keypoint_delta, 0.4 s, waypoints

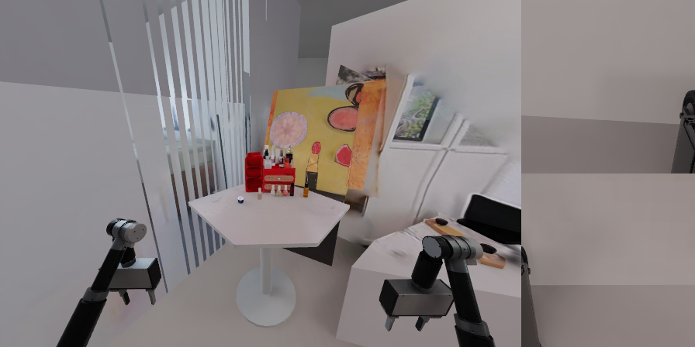R 423 591 328, 2 100 0, 100 -2 -1, 82. L -413 599 407, 0 100 -2, 100 0 0, 82. Base. Head 0 19. Camera 509, 0 32 95, 100 0 0

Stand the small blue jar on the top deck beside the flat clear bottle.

R500408500500500502500500502 L500406501500501501500501501 B500500500
